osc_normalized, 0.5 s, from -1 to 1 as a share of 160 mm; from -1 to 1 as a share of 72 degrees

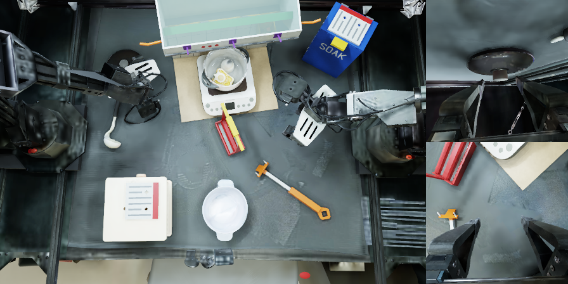R 30 -191 92, 11 33 -94, 83 -55 -10, 63. L 207 270 41, 61 36 -71, -50 87 1, 49. Camera -177 14 870, 20 0 -98, 2 -100 0

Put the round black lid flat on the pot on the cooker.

[0.000, 0.000, 0.000, 0.000, 0.000, 0.000, -1.00, 0.033, 0.023, -0.049, -0.002, 0.005, 0.000, 1.00]
